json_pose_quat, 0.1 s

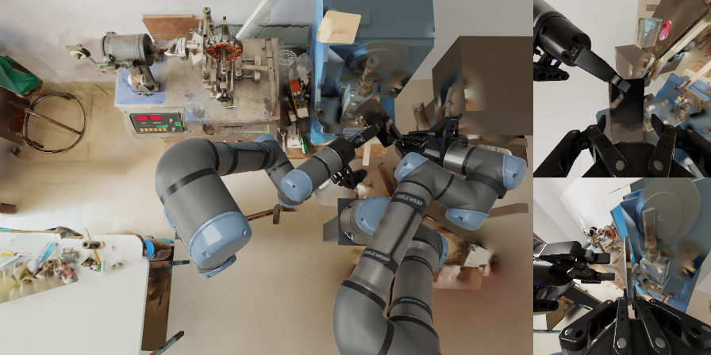R 219 -318 463, 45 66 -60, 64 -71 -30, 10. L 244 -256 479, 64 -71 -30, -2 37 -93, 87. Camera -113 -9 1434, 21 5 -98, 4 -100 -4
{"right": {"position": [0.219, -0.318, 0.463], "rotation": [0.279, -0.857, -0.261, -0.347], "gripper": 0.010}, "left": {"position": [0.244, -0.256, 0.479], "rotation": [0.275, -0.196, 0.781, -0.525], "gripper": 0.087}}

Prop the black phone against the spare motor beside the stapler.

{"right": {"position": [0.219, -0.318, 0.467], "rotation": [0.278, -0.856, -0.261, -0.348], "gripper": 0.000}, "left": {"position": [0.241, -0.253, 0.480], "rotation": [0.274, -0.197, 0.782, -0.525], "gripper": 0.088}}
